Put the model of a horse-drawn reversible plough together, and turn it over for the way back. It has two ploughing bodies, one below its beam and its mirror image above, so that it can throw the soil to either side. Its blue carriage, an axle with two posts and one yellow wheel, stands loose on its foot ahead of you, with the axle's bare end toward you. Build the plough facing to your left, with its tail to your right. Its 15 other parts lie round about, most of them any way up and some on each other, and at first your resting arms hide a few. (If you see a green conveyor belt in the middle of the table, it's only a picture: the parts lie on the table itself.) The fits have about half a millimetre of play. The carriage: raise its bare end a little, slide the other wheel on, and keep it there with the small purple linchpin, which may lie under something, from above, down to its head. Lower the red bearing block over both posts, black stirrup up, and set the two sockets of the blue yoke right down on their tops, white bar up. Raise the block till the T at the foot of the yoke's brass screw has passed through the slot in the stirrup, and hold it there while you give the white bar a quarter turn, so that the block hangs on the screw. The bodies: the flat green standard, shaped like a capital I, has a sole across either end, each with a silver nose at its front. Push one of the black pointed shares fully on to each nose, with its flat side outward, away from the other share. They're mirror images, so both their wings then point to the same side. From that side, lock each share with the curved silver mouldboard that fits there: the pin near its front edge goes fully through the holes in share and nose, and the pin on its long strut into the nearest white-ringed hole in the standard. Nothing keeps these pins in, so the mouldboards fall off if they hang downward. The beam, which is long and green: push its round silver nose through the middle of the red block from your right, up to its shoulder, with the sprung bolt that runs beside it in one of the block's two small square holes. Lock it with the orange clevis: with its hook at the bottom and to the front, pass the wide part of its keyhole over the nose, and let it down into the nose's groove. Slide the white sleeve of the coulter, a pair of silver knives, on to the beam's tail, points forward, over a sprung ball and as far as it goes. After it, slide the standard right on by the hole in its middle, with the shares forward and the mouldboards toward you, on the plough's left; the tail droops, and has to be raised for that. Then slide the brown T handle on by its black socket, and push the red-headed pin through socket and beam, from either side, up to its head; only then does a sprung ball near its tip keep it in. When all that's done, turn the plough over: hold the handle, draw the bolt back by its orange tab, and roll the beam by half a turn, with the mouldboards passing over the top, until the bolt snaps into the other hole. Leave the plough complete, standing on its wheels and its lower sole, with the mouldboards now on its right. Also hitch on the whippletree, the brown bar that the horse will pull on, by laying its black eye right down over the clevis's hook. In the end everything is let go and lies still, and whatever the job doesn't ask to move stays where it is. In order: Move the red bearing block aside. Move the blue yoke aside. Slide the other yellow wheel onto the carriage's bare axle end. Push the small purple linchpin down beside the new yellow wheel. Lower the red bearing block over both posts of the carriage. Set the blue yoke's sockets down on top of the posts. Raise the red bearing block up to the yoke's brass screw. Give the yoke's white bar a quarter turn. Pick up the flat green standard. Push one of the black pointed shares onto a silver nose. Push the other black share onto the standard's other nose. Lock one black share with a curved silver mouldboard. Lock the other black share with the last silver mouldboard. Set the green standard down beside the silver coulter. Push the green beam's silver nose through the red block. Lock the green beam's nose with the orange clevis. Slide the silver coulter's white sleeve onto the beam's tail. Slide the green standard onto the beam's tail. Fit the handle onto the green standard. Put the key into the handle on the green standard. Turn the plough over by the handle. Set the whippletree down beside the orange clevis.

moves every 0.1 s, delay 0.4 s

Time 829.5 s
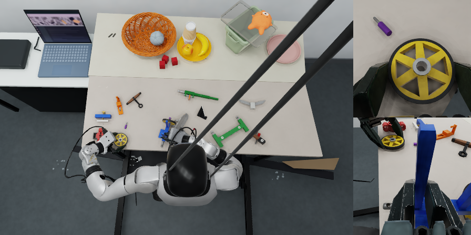C572 R483744307411536527528496596010e562738272 L437759306563563545557502418068e433716249

R478491511499500501491 L514469504512514510490
R480491517499499500491 L523472510521522516490
R488494528497497500491 L528481509524527521490
R495495536496495501491 L528485507524529523490
R500495542495495503491 L528487506524529523490
